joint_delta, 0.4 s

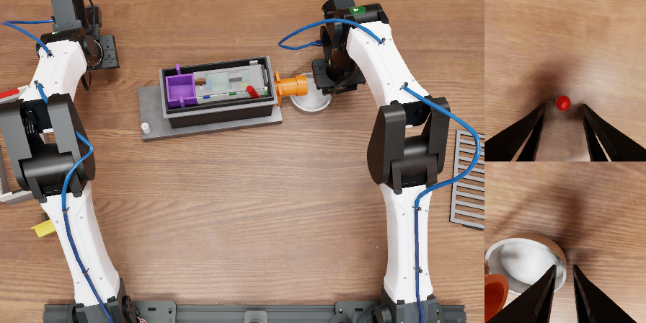R joints 10 145 127 -73 0 1, 483 -171 19, -1 -1 -100, 15 -99 1, 25. L joints 10 139 108 -30 1 2, 569 350 14, 47 6 -88, 14 -99 1, 51. Camera 28 35 895, 31 -1 -95, 0 -100 1

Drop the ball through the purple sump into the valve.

R500500500500500500501 L500509508514501501499
